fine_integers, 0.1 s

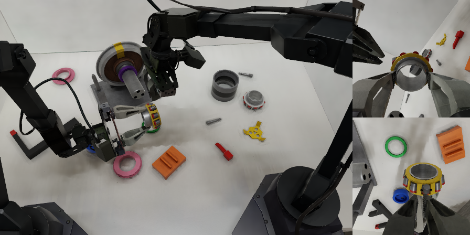R 299 -1 209, -8 20 -98, -97 -23 4, 5. L 277 33 141, 25 -97 -1, -48 -11 -87, 50. Camera -119 -3 715, 56 -8 -83, -15 -99 -1
29950,-57,20880,-23638,18845,2904,523,27712,3317,14067,7870,-19533,20681,4963

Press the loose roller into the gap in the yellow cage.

28900,127,19492,-23571,18555,2554,440,27722,3320,14067,7870,-19533,20681,674
